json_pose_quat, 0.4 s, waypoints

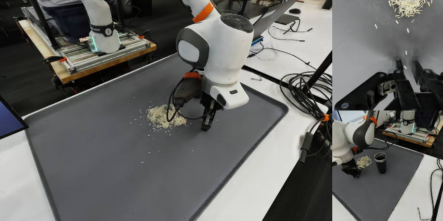R 745 -6 13, 0 0 -100, -47 88 0, 19. Camera 921 -353 463, -52 46 -72, 65 76 2
{"arm": {"position": [0.745, -0.006, 0.013], "rotation": [0.001, 0.245, -0.970, 0.000], "gripper": 0.019}}

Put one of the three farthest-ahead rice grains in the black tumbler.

{"arm": {"position": [0.744, -0.004, 0.017], "rotation": [0.002, 0.244, -0.970, 0.000], "gripper": 0.000}}
